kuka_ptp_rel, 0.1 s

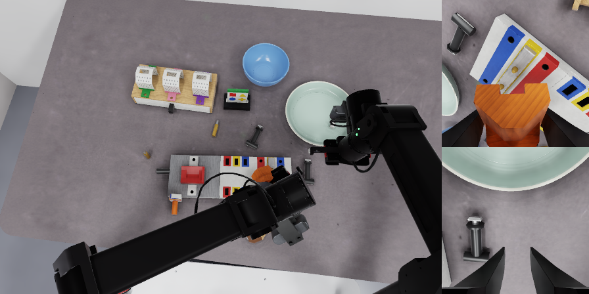R joints 7 109 89 -68 0 2, 360 -263 72, 0 1 -100, 7 -100 -1, 24. L joints -62 117 99 -49 -17 84, 277 -92 103, 43 -18 -88, -53 74 -41, 50. Camera 144 5 763, 31 3 -95, 9 -100 0

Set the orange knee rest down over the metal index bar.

R: GRIP(22.6)
L: PTP_REL {A1 -0.18, A2 2.30, A3 3.19, A4 -1.95, A5 -1.02, A6 3.43}
L: GRIP(6.5)
